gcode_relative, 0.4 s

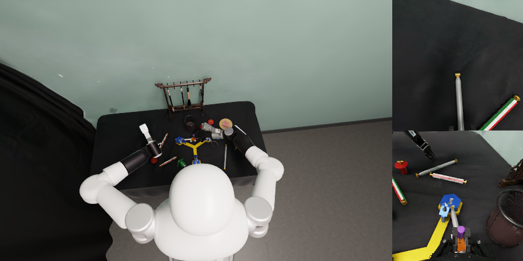R 536 2 79, 18 90 -40, 98 -19 2, 11. L 491 294 62, 45 23 -86, 46 -89 0, 27. Camera 0 -2 1267, 44 0 -90, -5 -100 -2

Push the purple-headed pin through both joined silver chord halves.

T1 G91 G1 X1.5 Y0.9 Z-5.1 A1.2 B0.7 C-0.7 S0.0
T2 G91 G1 X0.2 Y1.5 Z-1.7 A0.1 B0.5 C1.2 S28.1
